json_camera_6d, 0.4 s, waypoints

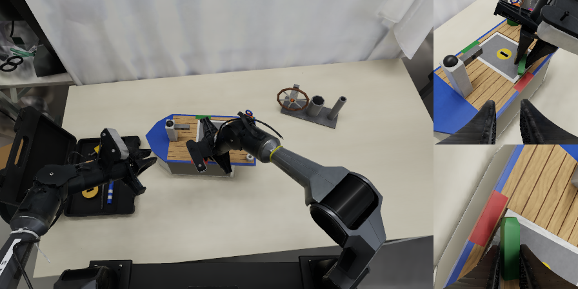R -27 17 795, -35 20 92, -40 -91 5, 15. L -171 32 675, 66 -21 72, 62 70 -36, 21. Camera 866, -1 -44 -90
{"right": {"position": [-0.027, 0.017, 0.795], "rotation": [-0.846, 0.355, -0.398, -0.405, -0.913, 0.046], "gripper": 0.015}, "left": {"position": [-0.171, 0.032, 0.675], "rotation": [0.428, -0.682, -0.592, 0.618, 0.699, -0.359], "gripper": 0.021}}

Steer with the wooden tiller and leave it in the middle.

{"right": {"position": [-0.017, 0.029, 0.788], "rotation": [-0.792, 0.463, -0.397, -0.504, -0.864, -0.002], "gripper": 0.013}, "left": {"position": [-0.171, 0.032, 0.675], "rotation": [0.429, -0.682, -0.592, 0.618, 0.700, -0.359], "gripper": 0.022}}
